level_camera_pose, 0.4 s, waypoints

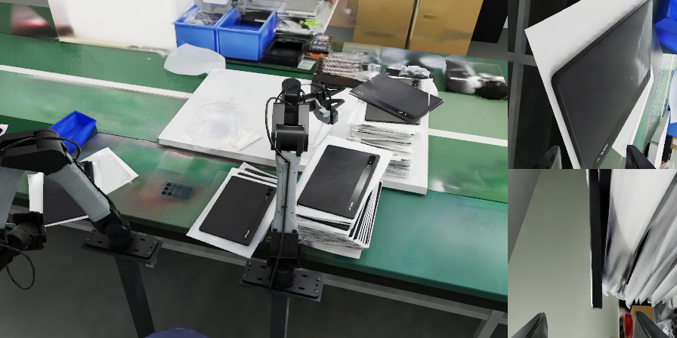R 271 771 1274, 96 -9 28, 9 100 3, 45. L -598 960 908, -8 49 87, -4 -87 48, 35. Camera 1007, 0 64 76, 100 0 0
R568693569596491528509600503045 L350740477492549587496413548035

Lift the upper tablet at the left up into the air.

R543685567590494543507600500046 L349747478493521598500402521034
